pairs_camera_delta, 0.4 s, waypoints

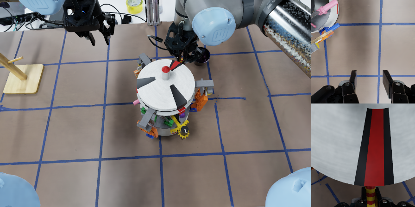R 91 -146 710, 2 46 89, -88 -41 23, 14. L -180 -203 650, 4 42 91, -100 7 2, 43. Camera 803, -4 -42 -91

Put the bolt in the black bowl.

R: position x=+40 y=-79 z=+74 rotation rx=+16.1 ry=-12.1 rz=-13.3 grip=-14 | L: position x=+74 y=+24 z=-73 rotation rx=+0.2 ry=+5.3 rz=+11.5 grip=-1
